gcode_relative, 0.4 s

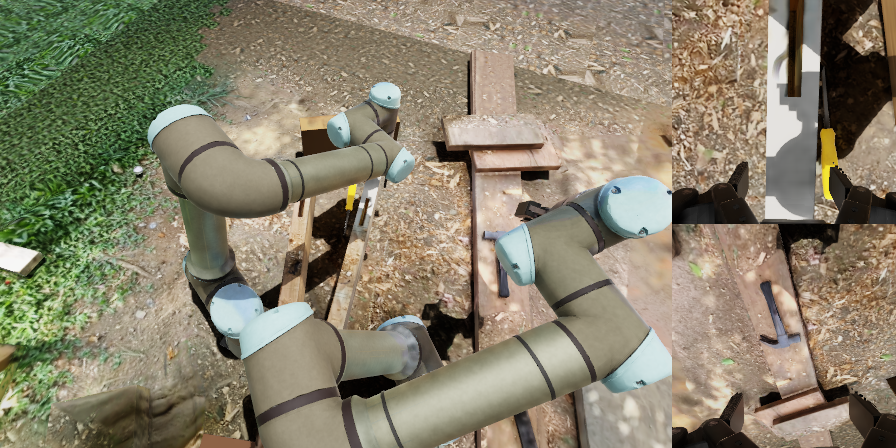R 376 -303 431, 49 1 -87, -2 100 0, 88. L 535 118 156, -7 -1 -100, -19 98 0, 70. Camera -155 -88 1074, 47 23 -85, 43 -90 0

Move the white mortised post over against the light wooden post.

T2 G91 G1 X0.2 Y-0.2 Z-21.0 A0.0 B0.0 C0.0 S70.3
